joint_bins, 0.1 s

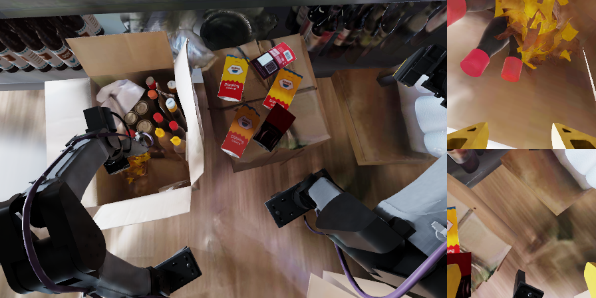R joints -71 70 90 -83 -3 -6, 89 -460 640, 20 -41 -89, -90 -43 -1, 93. L joints -11 118 69 -32 -20 82, 387 214 322, 20 31 -93, -98 5 -20, 44. Camera 97 -30 1026, 20 -10 -97, -49 -87 -1

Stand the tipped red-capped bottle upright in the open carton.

128 128 128 128 128 128 255 130 133 128 134 128 129 116
